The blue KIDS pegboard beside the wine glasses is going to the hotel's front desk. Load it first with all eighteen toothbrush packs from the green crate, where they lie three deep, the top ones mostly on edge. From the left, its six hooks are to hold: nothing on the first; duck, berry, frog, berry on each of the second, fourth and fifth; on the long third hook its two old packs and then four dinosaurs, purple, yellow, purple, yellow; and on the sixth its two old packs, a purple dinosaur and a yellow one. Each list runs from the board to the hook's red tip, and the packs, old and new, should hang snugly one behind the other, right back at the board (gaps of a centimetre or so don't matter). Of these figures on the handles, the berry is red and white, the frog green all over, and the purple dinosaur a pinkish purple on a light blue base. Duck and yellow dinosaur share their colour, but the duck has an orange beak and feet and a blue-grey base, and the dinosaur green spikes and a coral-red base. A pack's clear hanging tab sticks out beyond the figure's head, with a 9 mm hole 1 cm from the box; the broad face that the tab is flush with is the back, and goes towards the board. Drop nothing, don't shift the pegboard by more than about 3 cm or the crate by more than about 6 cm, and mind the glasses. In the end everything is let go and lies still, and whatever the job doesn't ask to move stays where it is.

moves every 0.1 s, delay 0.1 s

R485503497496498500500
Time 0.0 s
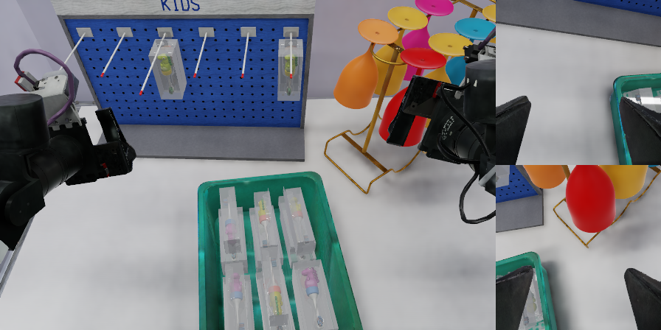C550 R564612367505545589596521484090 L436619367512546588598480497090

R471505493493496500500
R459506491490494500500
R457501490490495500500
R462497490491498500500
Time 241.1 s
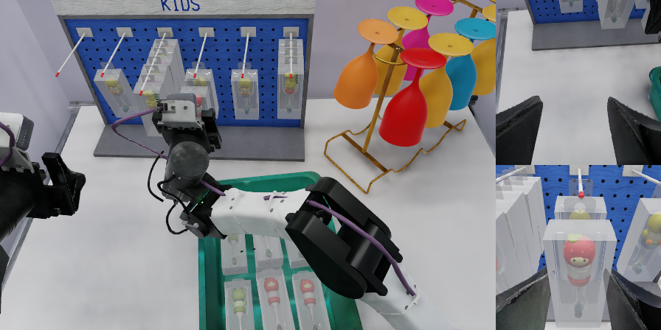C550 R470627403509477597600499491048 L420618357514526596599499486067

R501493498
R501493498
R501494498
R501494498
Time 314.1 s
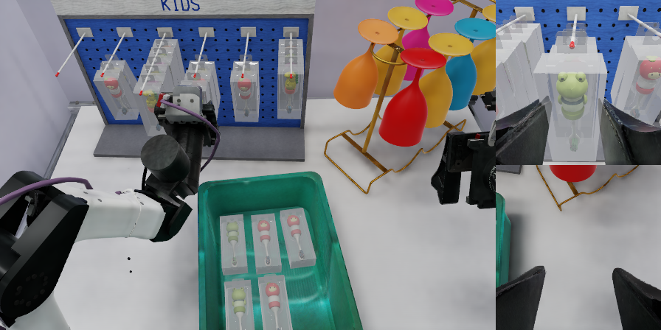C550 R575619350495553585600500506066 L470622404506475597600500493048

L499506502
L499506502
L499506502
L500506502
L500506502
L500506502
L501505502
L501505502
L501505501
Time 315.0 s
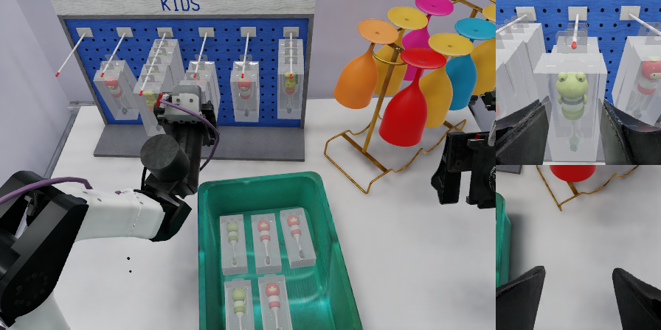C550 R575619350495553585600500506066 L470623404506475597600500494048

L501505501
L501505501
L501503500
hold
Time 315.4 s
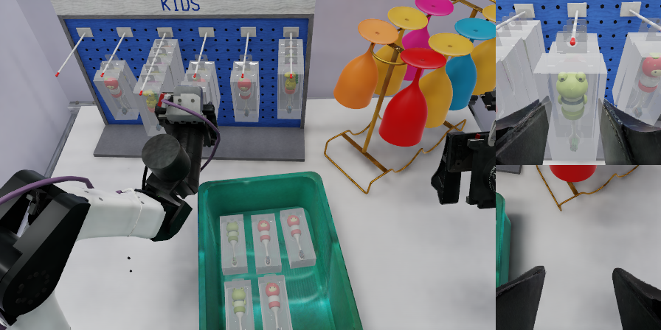C550 R575619350495553585600500506066 L470624404506476597600501494048

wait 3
L500499502
L500499505
L500499506
L500500505
L500501503
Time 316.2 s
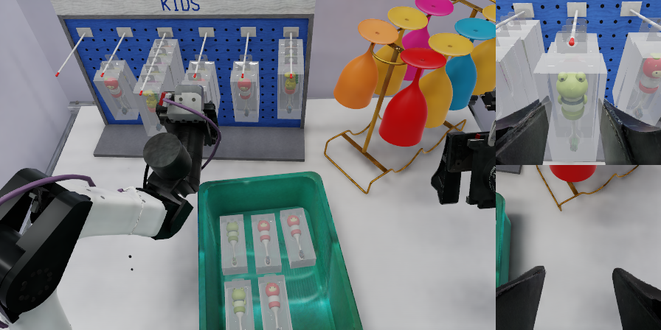C550 R575619350495553585600500506066 L470624405506476597600501494048

L500501502
hold
hold
hold
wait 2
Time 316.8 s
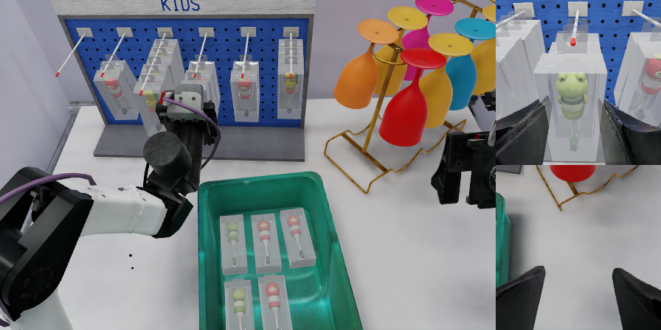C550 R575619350495553585600500506066 L470624406506476597600501494048

hold
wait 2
L501501504
L501501508499501500490
L501502514
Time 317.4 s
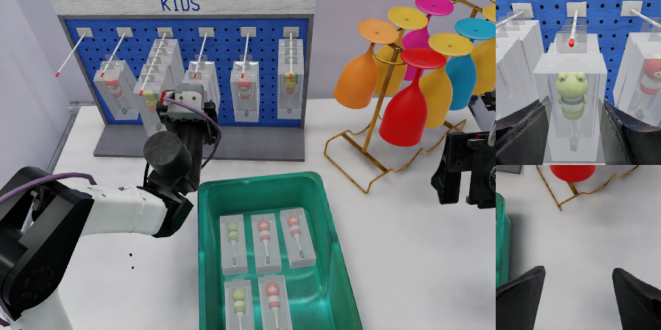C550 R575619350495553585600500506066 L470624407507476597600501494048

L501502515
L501502514
L502503511
L501502509
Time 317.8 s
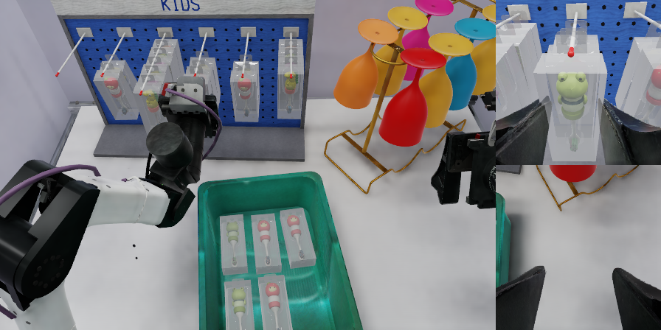C550 R575619350495553585600500506066 L470624412507477597600501493048

L501500509
L500500509
L499500509500500499490
L500501505
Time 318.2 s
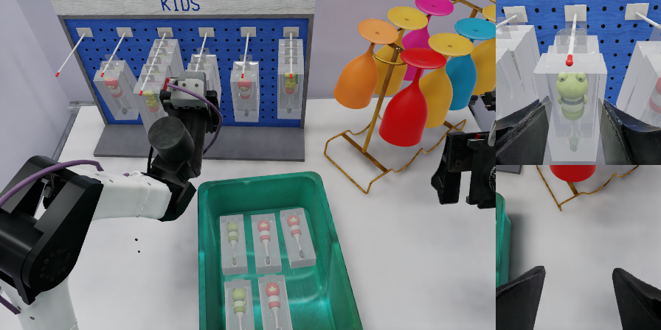C550 R575619350495553585600500506066 L470624414507477597600501493048

L500502503
hold
hold
hold
R487505496495499503500 L500500500500500499519
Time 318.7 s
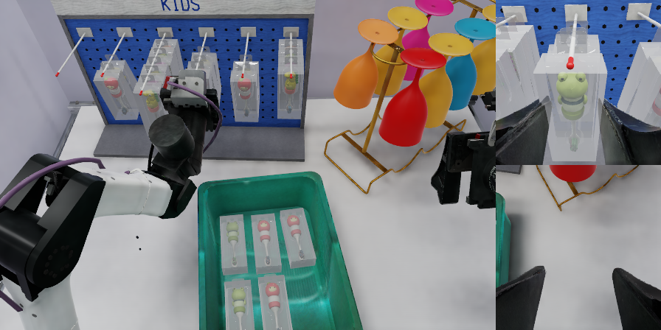C550 R575619350495553585600500506066 L470624415507477597600501493049

R473510492491497506500 L500500500500500499519
R463514488488496509500 L500500500500500499517
R460517484485498510500 L499501491
R463518483483501509500 L499502483
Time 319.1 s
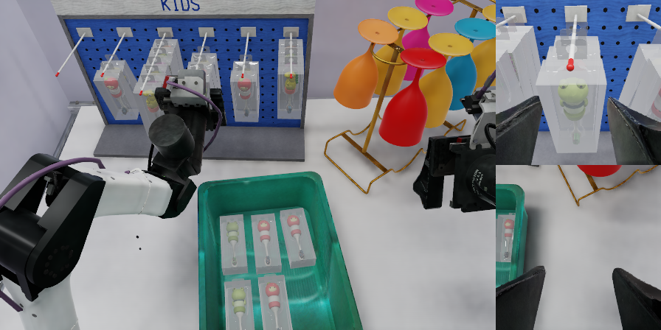C550 R563623347484559579599508514066 L471624415507477597600500493066

R463517483483502508500 L499503475
R464515483483503507500 L498502468
R465513484484504506500 L497494464
R465512484484504505500 L499487463504499498500
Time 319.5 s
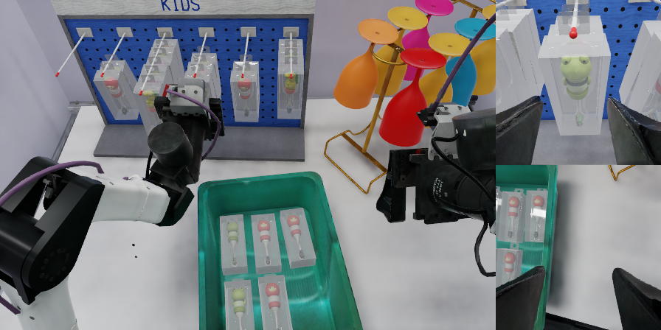C550 R551629344477568569597517516066 L470629410508481598600502492066

R478507488488505503500 L498486470505498498500
R478507488488505502500 L497489469503498499500
R476508488488505501500 L496491466501497500500
R467508486487504501500 L495491460499497500500
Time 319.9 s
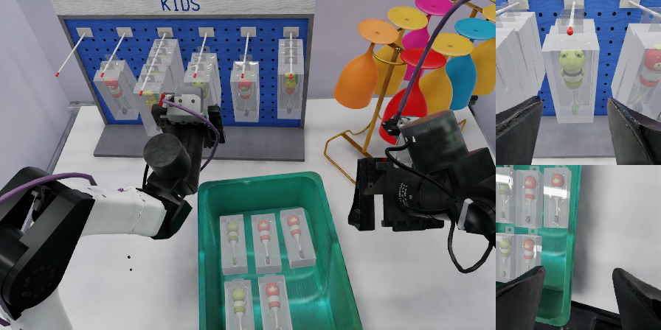C550 R541633341474576560597522514066 L470627404508479597600500492066

R475507489490503501500 L496490467
R477508489490505499500 L490492466496497501500
R476507489490505498500 L484499465492497502500
R468509487488504497500 L480504458489497503500
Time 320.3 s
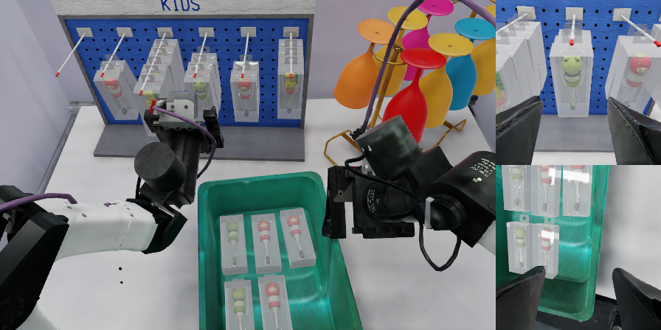C550 R531637338472582551596525513066 L469621395507478597600498492066

R476508489490503497500 L485504466491498503500
R478509489491504496500 L480508471490499503500
R477508488491505496500 L473516475487499504500
R468509487491504495500 L464521473484499504500
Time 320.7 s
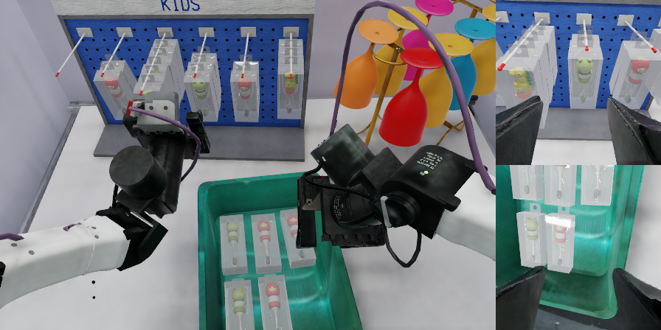C550 R520641335473587542596524511066 L464616387507482598600498493066

R477507490492503495500 L471517478487500503500
R479509490493504494500 L470517480488501503500
R478508490493504493500 L470525482486503504500
R469509487492503492500 L463528481483503505500
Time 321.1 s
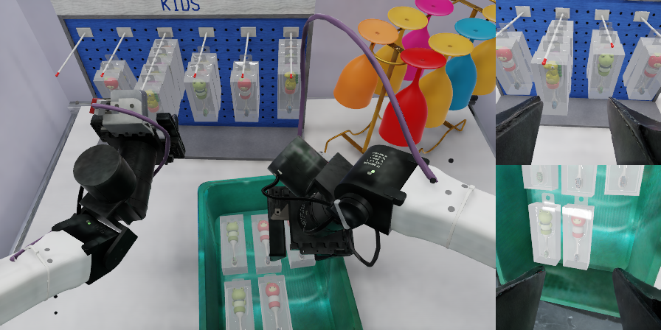C550 R508645332476591534597523510066 L450613381505489599600497495066

R477508489494502492500 L472524483487503504500
R480510489494503491500 L476523480487505503500
R480509489495504490500 L478526480485506504500
R471509487495503489500 L470526477483506504500
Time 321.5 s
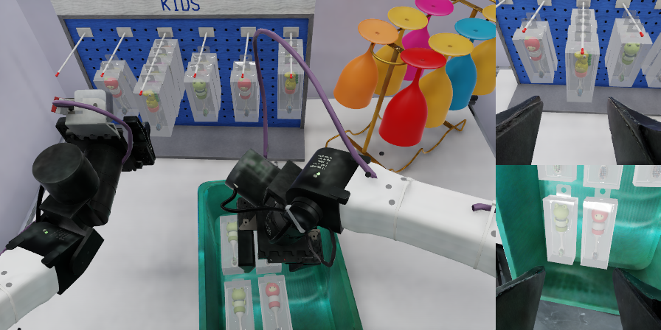C550 R499649330479594528598519509066 L441613378506495600600498494066

R480509489496503490500 L477520480487504503500
R488513489496503490500 L482517477487506502500
R493512492497504490500 L484514474486508502500
R487512493498503490500 L476510469485507501500
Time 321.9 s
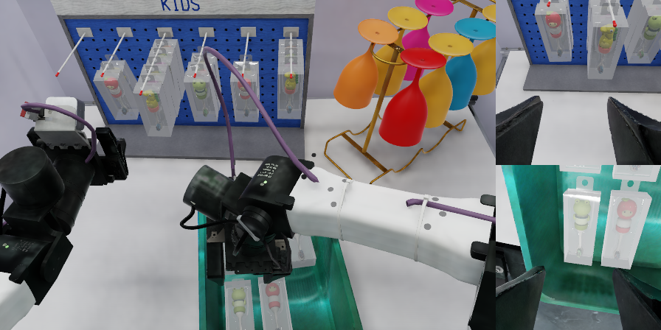C550 R490653327484596523599515508066 L431617372507507599600499493066

R490518494499502491500 L473505463486506502500
R498523493499502491500 L481507460485509502500
R506522496500502492500 L488514459483511503500
R507516499501503494500 L496517469485511502500
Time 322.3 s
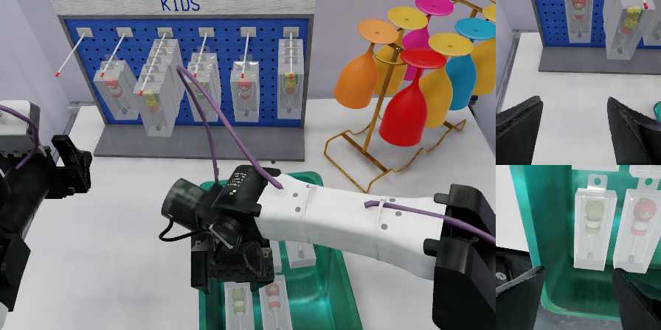C550 R485658325487597521599511508066 L419615362505517598600498495066

R508524500501502494500 L506517480489510502500
R508527499501502494500 L512515490493510502500
R508530499501501494500 L511511494496507502500
R507523500501501495500 L507505497498505503500
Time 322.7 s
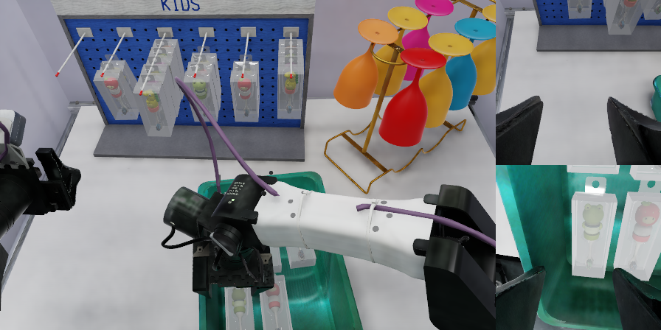C550 R485665325489597521599510507066 L419618358512525596599497489066

R506519500502501496500 L505503498499503503500
R506516500502501496500 L504502498499503503500
R507516500502501496500 L503501499500502502500
R507515500501501495500 L503500499
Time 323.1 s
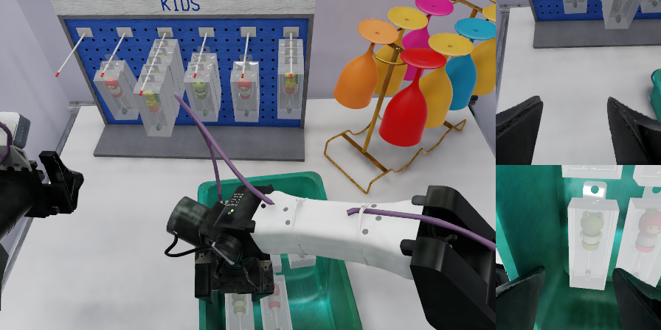C550 R485669325488597521599511507066 L419619357513527596599498487066

R507515500501501495500 L502499499
R508515500501501495500
R509516499501501494500
R510514499501501494500
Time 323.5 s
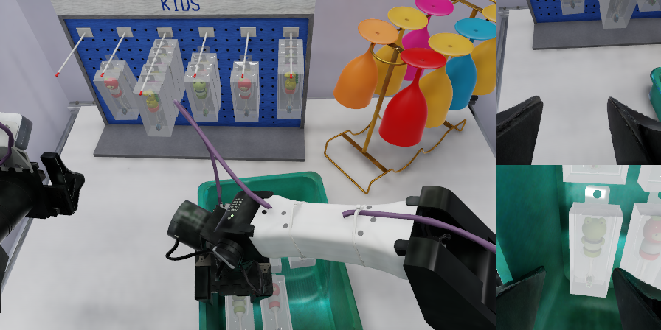C550 R485672325487597522599511507066 L419618357513526596599499486066

R509510499501501494500
R510508499501501494500
R510507499501501494500
R510507498501501494500
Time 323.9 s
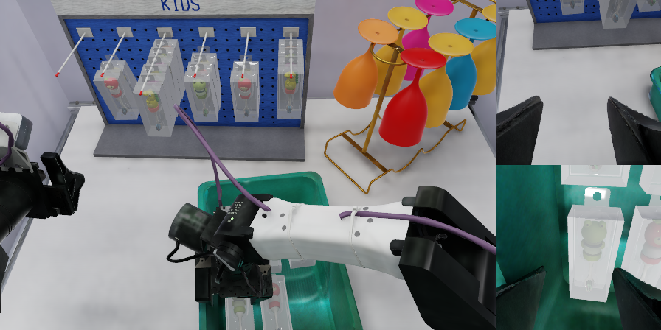C550 R484672325487597522599511507066 L419618357513526596599499486066

R511507498501501494500
R510506498500501494500
R509505498500501495500
R507503499499501496500
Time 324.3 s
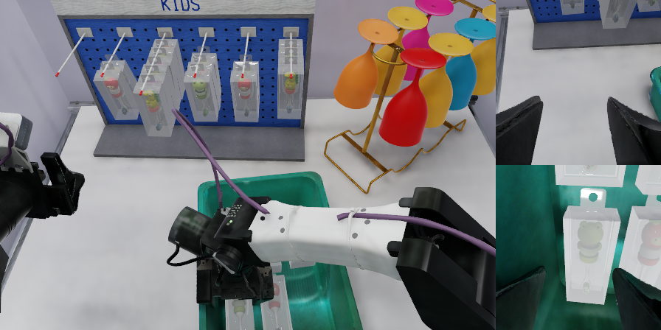C550 R486674325491597523599508507066 L419618357513526596599499486066

R505500499
R503499499
hold
R499498500
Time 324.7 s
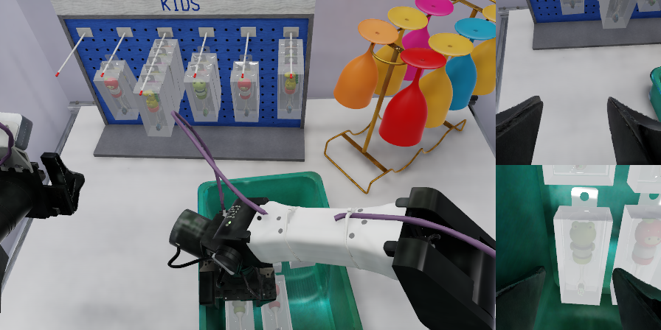C550 R487674325493597522600506506066 L419618357513526596599499486066

R498498501
R498498501
R497498501
R497498501
R497498501
R497498501
R497498501
R497500501
R497501501
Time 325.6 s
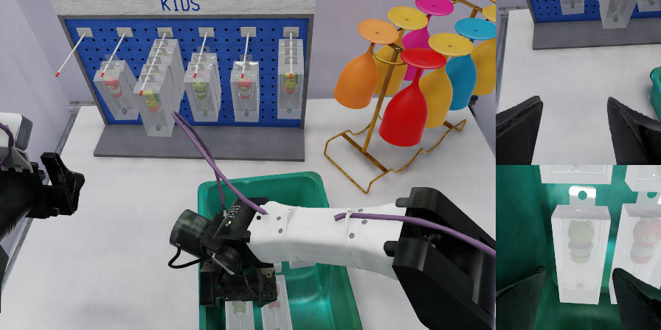C550 R487674325493597522600506506066 L419618357513526596599499486066

R498507501
R498512500
R498515500
R498516500
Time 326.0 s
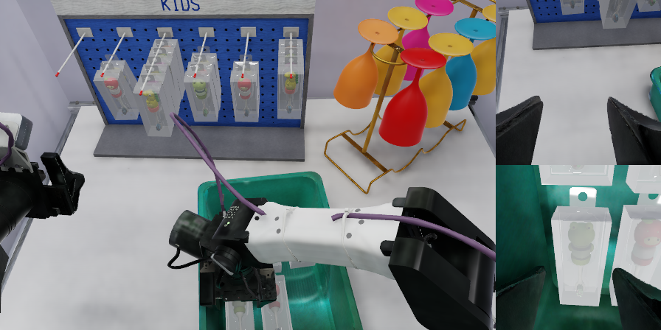C550 R487676325493597522600505506066 L419618357513526596599499486066

R500516500
R502517499
R503517498
R503517498
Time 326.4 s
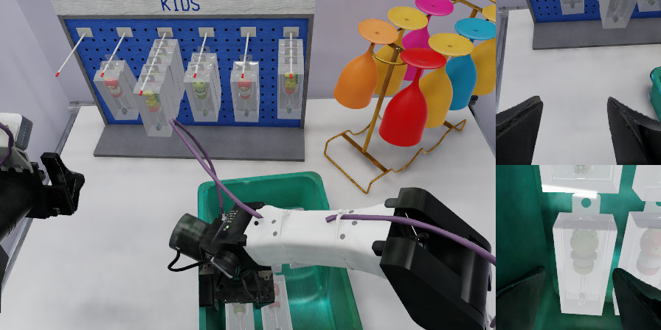C550 R486679325493597522600506506066 L419618357513526596599499486066

R503515498
R502512499
R502510499
R501508499
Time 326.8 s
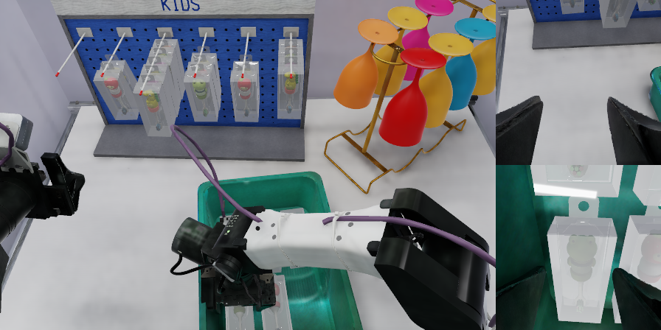C550 R487680325493597522600506506066 L420619357513526596599499486066

R501508498
R501508498
R501508499
R502507499
R501504499
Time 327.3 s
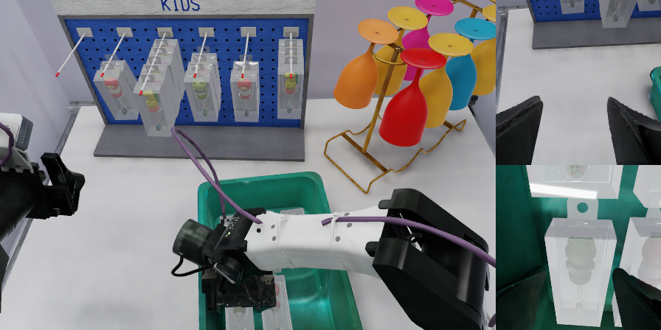C550 R487682325493597522600506506066 L420619357513526596599499486066

hold
hold
hold
R500499499500500500469
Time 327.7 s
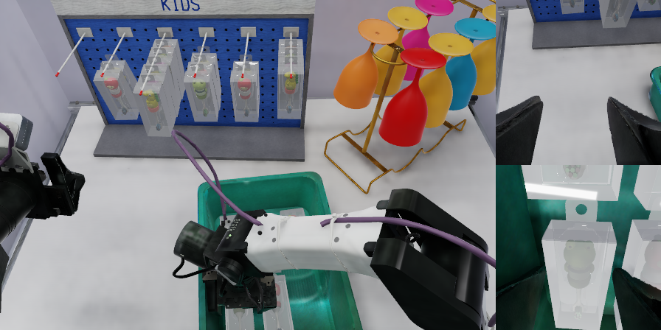C550 R487683325493597522600506506062 L420619357513526596599499486066

R500499500500500500469
R501499500500500500477
R501499500500500500487
R501499499500500500488
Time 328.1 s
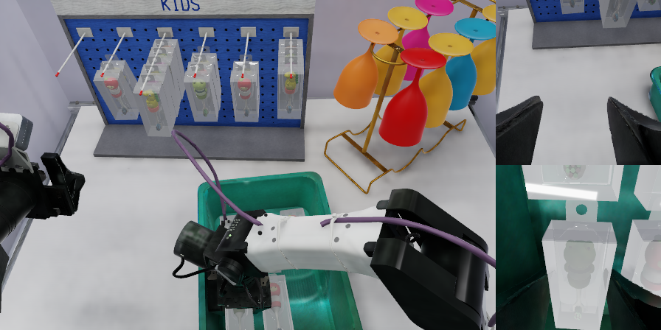C550 R487683325493597522600506506048 L420618357513526596599499486066

R501499499500500500488
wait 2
R504490498499500499490
R506480497499500498490
R507468496498500497490
R506455496
R502439498
R499430499501499502490
R498426507504499504490
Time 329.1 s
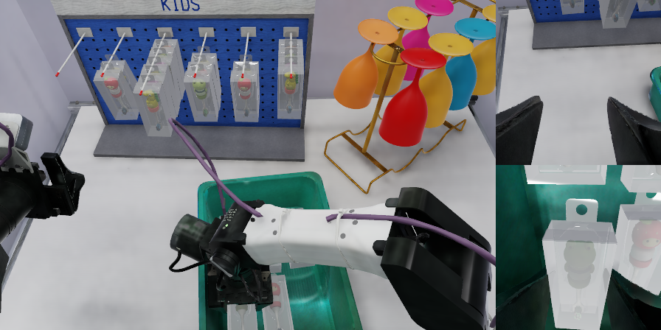C550 R487670325495598521600504506048 L420618357513526596599499486066

R498429514507498504490
R501436529513498505490
R504442542518497505490
R509449552521497505490
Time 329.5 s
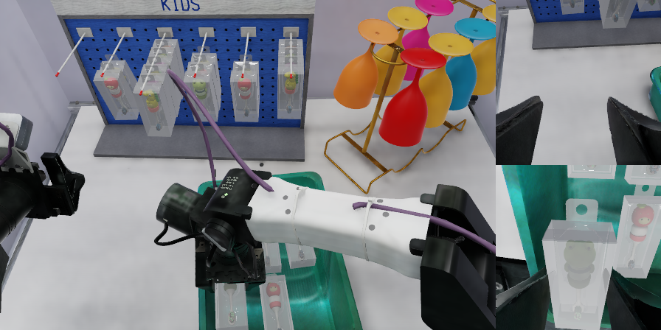C550 R485656330490595529599508509048 L420618357513526596599499486066

R509452556523498505490
R506454555523498506490
R501454555525497508490
R498453556526497509490
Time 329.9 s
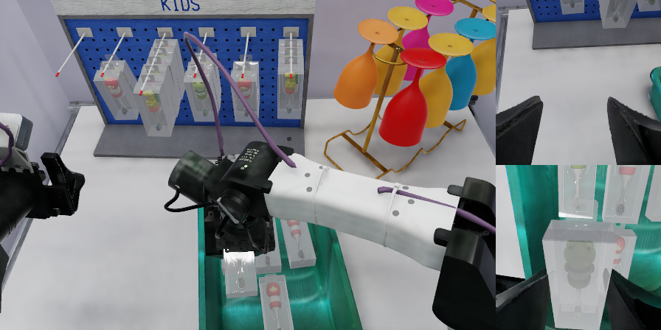C550 R489651341489591540599507511048 L420618357513526596599499486066

R497453555526498509490
R499453556527499509490
R500455556528500508490
R500460550526501508490
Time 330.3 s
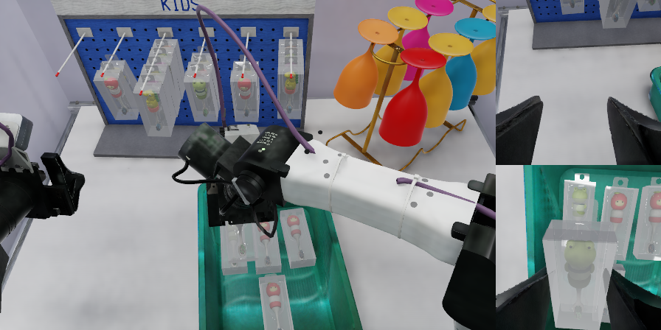C550 R489644354484581556598510514048 L420618357513526596599499486066

R502461551528502507490
R502460553530503507490
R502463545526503507490
R502460547528505507490
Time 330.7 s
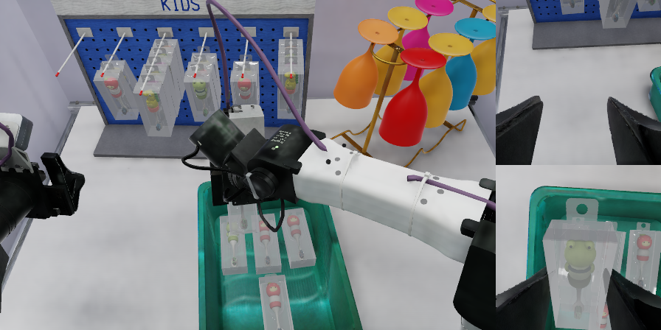C550 R490641365482570570598509516048 L420618357513526596599499486066

R502457547530506508490
R503456548534507507490
R504455548536508507490
R504453546537510507490
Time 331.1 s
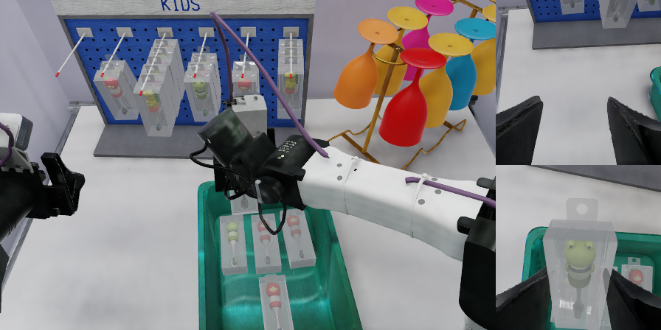C550 R491640375484554583599506515048 L420618357513526596599499486066

R503450543538510508490
R503449539538511508490
R503451535538512507490
R503455530537513506490
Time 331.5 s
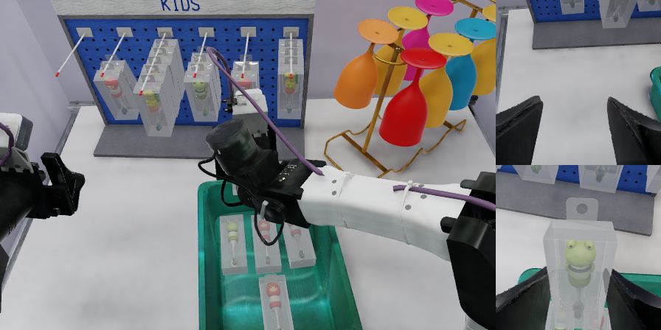C550 R491635384488528595599503512048 L420618357513526596599499486066

R502461526536513505490
R502468520534512503490
R502468516534512502490
R502466516531510503490
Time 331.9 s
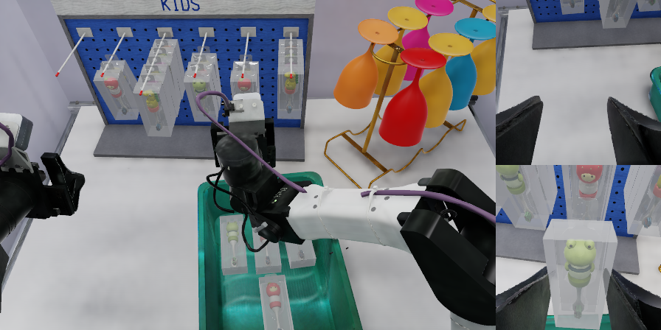C550 R492633392498498600600497502048 L420618357513526596599499486066

R502465515528508504490
R504466511521506505490
R504465511515504506490
R503465511512503507490
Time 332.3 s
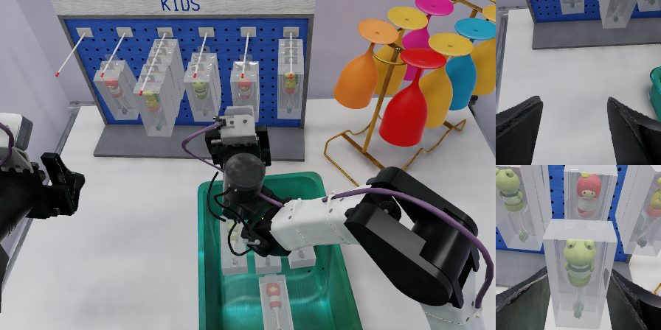C550 R491633394501484599600495498049 L420618357513526596599499486066

R503467513509502507490
R503474515508502505490
R503482516506502504490
R501484516505501503490
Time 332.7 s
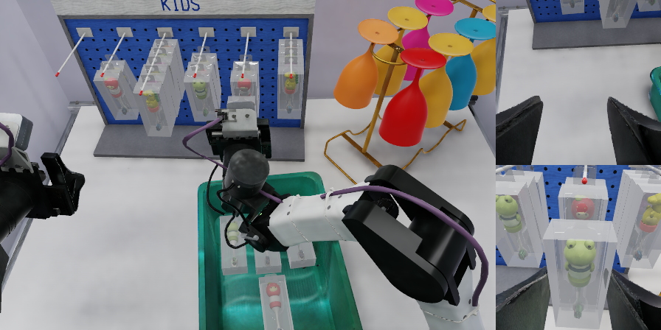C550 R492629397504480598600498496049 L420618357513526596599499486066

R500484514505500503490
R499482511505500503490
R498482509505499503490
R497483507505499503490
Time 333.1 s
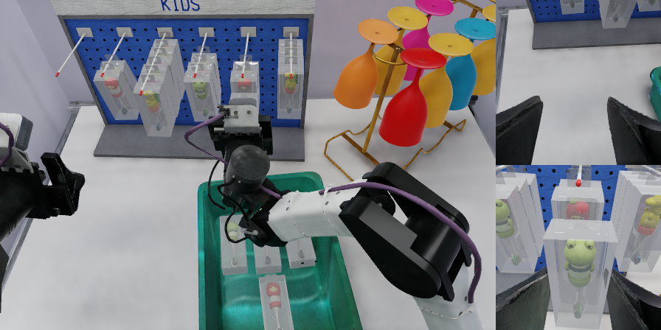C550 R493628399505480598600498494049 L420618357513526596599499486066

R497484506505499502490
R497484506505499502490
R498484506505499502490
R498484505504499503490
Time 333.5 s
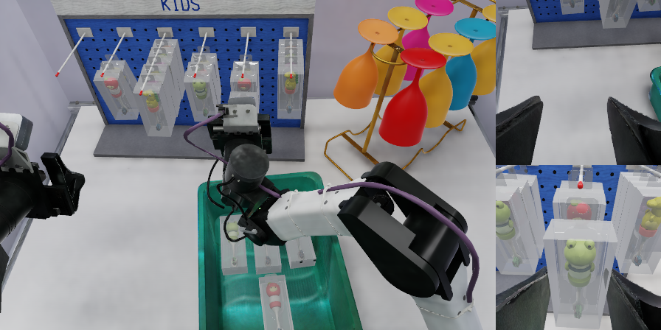C550 R492628400505479598600498495049 L420618357513526596599499486066

R500488503503499502490
R500493502
R500497500
hold
